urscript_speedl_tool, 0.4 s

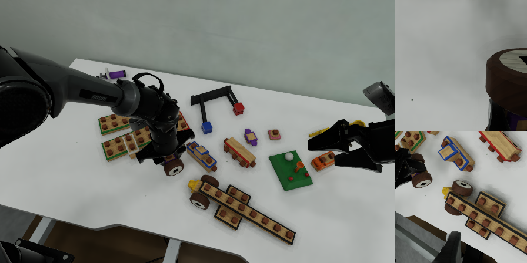R 250 403 235, -60 76 26, 79 62 0, 91. L -74 566 309, 2 100 3, 88 -3 47, 31. Camera 643, 0 82 57, 100 0 0

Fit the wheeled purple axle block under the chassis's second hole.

speedl(in_tool([0.036, -0.041, 0.029, 0.04, -0.07, 0.50]), a=5) # right
rq_move(22) # right
speedl(in_tool([-0.012, 0.097, -0.084, -0.34, 0.09, 0.31]), a=5) # left
rq_move(255) # left
